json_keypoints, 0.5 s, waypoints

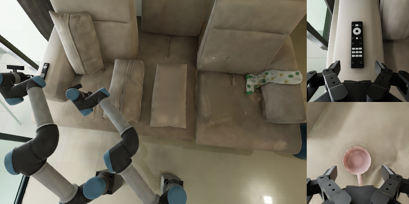R 606 503 58, 26 16 -95, 53 -85 0, 85. L 665 808 248, 52 0 -86, 1 -100 0, 68. Camera 198 -88 1300, 32 3 -95, 10 -100 0
{"right": {"points": [575.2, 483.6, 172.0, 578.3, 547.3, 57.7, 633.6, 458.5, 57.6]}, "left": {"points": [602.6, 808.2, 350.3, 664.8, 764.5, 247.6, 664.3, 852.5, 247.5]}}

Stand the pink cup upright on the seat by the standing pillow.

{"right": {"points": [561.5, 476.8, 204.3, 564.7, 540.8, 90.2, 620.3, 452.0, 90.0]}, "left": {"points": [602.6, 808.0, 350.1, 664.9, 764.2, 247.4, 664.4, 852.5, 247.4]}}
